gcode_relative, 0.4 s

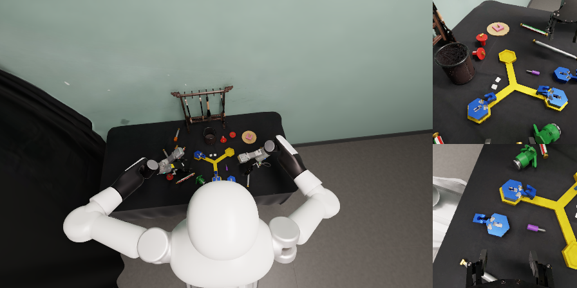R 393 -148 106, -18 61 -77, 95 30 1, 63. L 428 172 125, 31 -64 -71, -90 -44 0, 56. Camera 0 -2 1267, 44 0 -90, -5 -100 -2

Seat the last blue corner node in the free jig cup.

T1 G91 G1 X-7.7 Y12.9 Z-18.0 A-0.8 B0.1 C8.8 S64.2
T2 G91 G1 X10.0 Y41.9 Z11.6 A0.4 B0.3 C9.3 S56.0
